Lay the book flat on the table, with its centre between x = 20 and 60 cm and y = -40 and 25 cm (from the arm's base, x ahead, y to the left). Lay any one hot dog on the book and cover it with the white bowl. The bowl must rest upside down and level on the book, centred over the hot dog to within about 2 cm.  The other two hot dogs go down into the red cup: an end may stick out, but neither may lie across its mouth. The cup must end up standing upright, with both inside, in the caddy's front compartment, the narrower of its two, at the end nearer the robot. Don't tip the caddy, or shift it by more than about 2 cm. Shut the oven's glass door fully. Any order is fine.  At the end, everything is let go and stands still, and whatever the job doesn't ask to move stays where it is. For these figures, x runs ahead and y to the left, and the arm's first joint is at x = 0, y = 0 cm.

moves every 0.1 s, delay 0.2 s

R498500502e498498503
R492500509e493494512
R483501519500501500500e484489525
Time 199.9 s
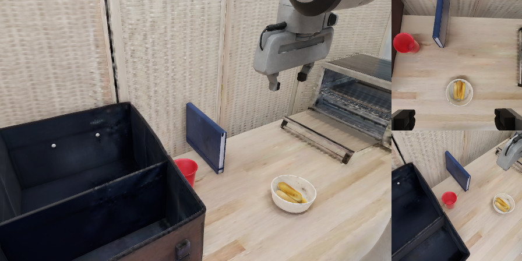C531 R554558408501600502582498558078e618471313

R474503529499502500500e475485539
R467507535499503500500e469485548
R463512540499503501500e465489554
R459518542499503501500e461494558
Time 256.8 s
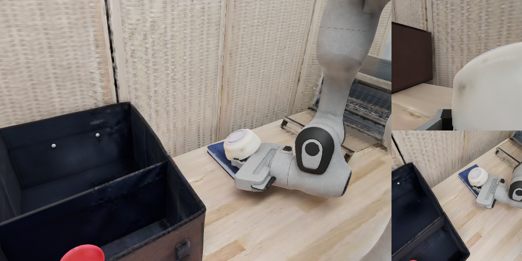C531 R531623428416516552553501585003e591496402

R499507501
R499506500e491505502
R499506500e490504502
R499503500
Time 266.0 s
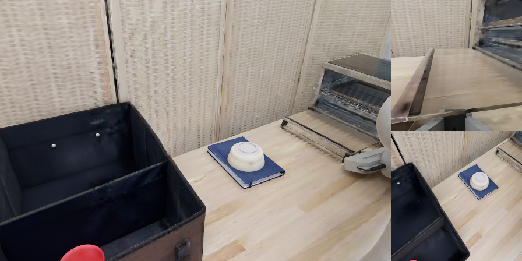C531 R631632452464537586592500539000e626496397

hold
hold
R500491500501500509500
R500481501501499517500
R501474502503498520500
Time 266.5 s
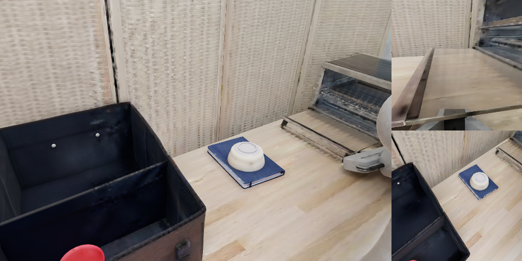C531 R631631452464537586592502538000e626495397

R502475502502500519500
R503477503502501519500
R504478503502501519500
R506478504502502519500
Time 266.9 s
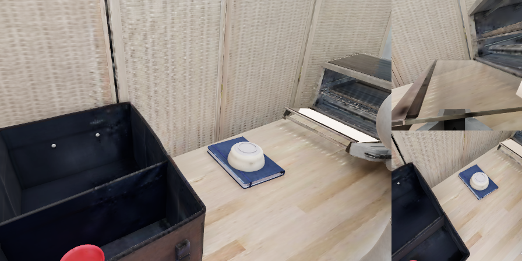C531 R631623453455524586588527538000e630494394

R507479504502503519500
R508480505502504519500
R509481506502504519500
R510482506501505518500
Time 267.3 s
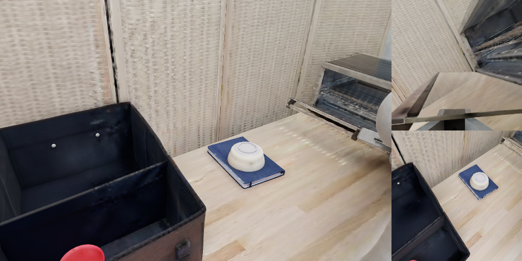C531 R634614455454507589576554535000e634494391

R510483507500506518500
R511484508500507518500
R512484508500508518500
R512486508499508517500
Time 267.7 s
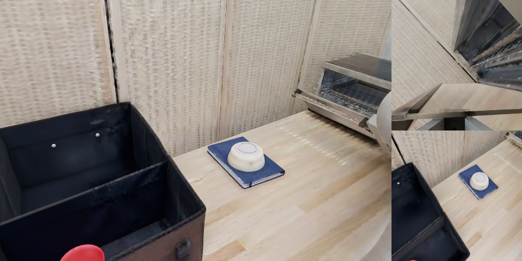C531 R638607458462495592561574529000e637493389

R512487508498508517500
R513488509498509517500
R514489509498510516500
R514490509497510516500
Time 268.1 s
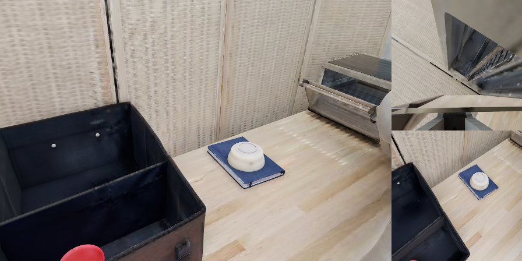C531 R642603461473490596545587522000e637492387

R514491510496510516500
R514492510495510516500
R513494509496509515500
R507496505498505508500
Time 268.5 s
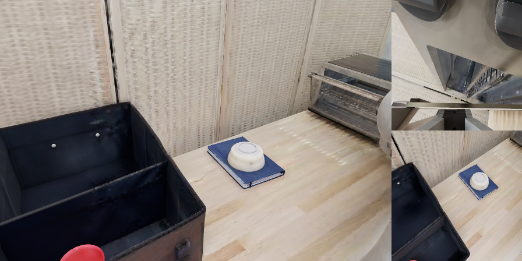C531 R648599466490490599525596512000e636489385

R507497504498505506500
R508498504497506508500
R507496506496505507500
R505497505497503505500
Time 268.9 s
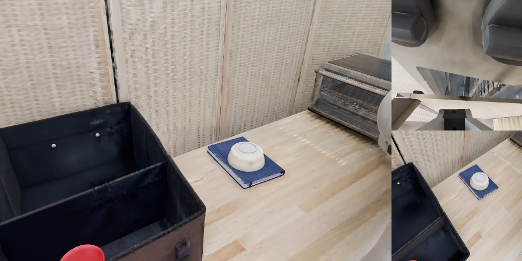C531 R652598468501494600511599506000e635487383

R507499504498503505500
R504499502499502503500
R503499503499502503500
R505499503498503504500
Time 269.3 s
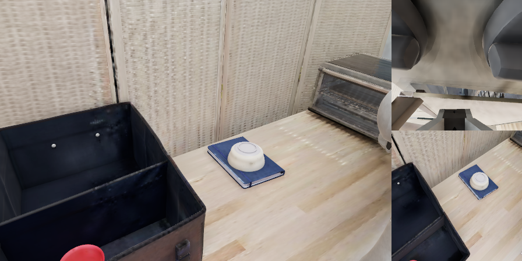C531 R655598470506498600503600502000e633485382

R503499503499502502500
R502499502e505500495
R503499502e507501496
R503499502
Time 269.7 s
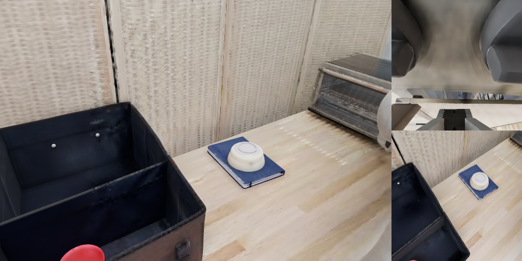C531 R656598470509500600500600500000e633485382

R503499502
R503499502
R503499502
R503499502
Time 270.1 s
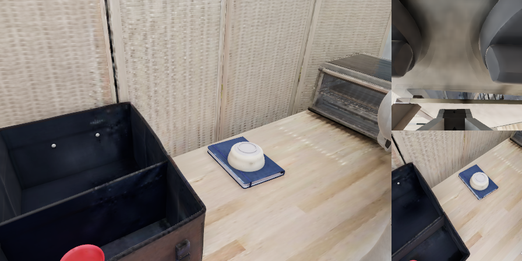C531 R656598470509500600500600500000e634485381

R503499502
R503499502
R503499502
R495499490500497500500
R488499480500493500500
R488498479500494500500
R492497482500495500540
R491498488500495499540
R492499486500495500540
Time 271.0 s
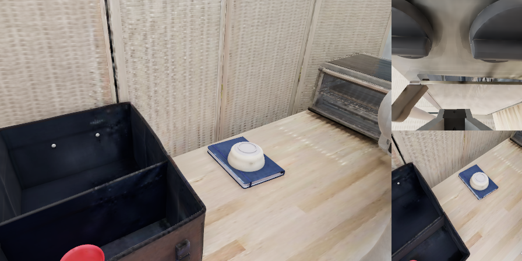C531 R652598464502500600500600500005e634484379

R494498487501497500540
R494498490501497500531
R496498493500498500517
R497499494500498499500
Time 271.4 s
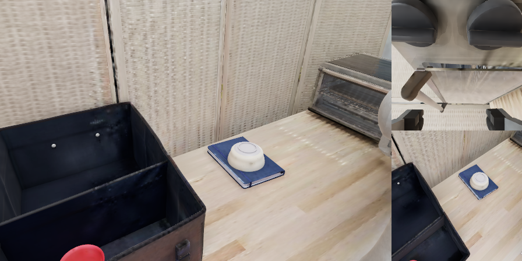C531 R649598460496500600500600500069e634483377

R497498493
R496499492500498500500
R495499492500497500500
R498498495
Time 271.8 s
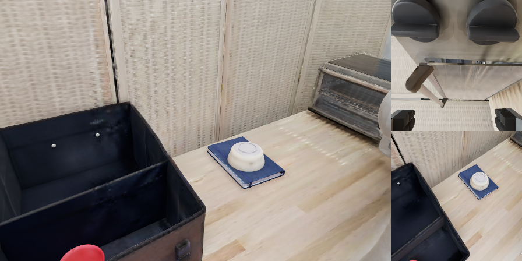C531 R647598457494500600500600500078e634482376

R500498497
R500498498
R499498499
R499498499
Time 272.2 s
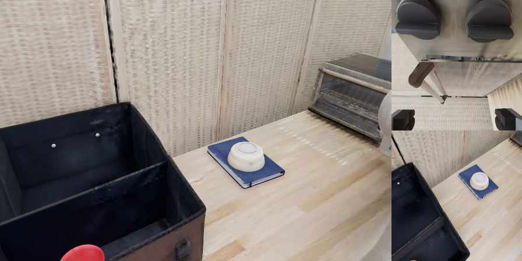C531 R647597456492500600500600500078e634482376

hold
hold
hold
hold
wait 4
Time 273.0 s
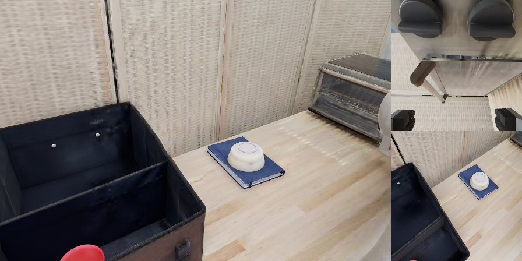C531 R646597456492500600500600500078e634482376

hold
hold
hold
hold
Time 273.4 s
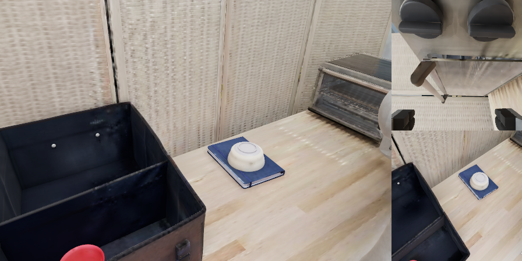C531 R646597456492500600500600500078e634482376

hold
hold
hold
hold
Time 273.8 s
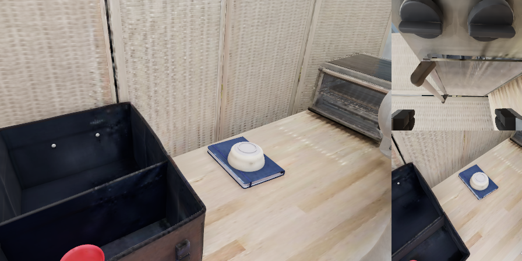C531 R646597456492500600500600500078e634482376

done
